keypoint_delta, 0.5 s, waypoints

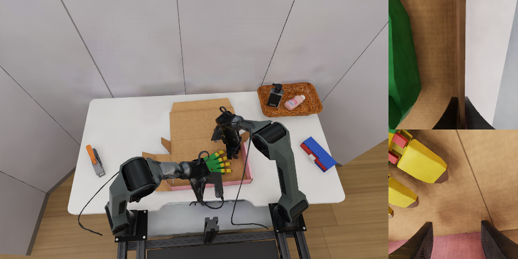R 172 1024 442, 31 92 -24, 31 14 94, 45. L -12 1007 279, -7 100 2, 9 2 -100, 2. Camera 1051, -2 88 48, 100 2 0

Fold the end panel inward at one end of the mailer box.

R511503500507502511503498503 L503501496502499497503501489
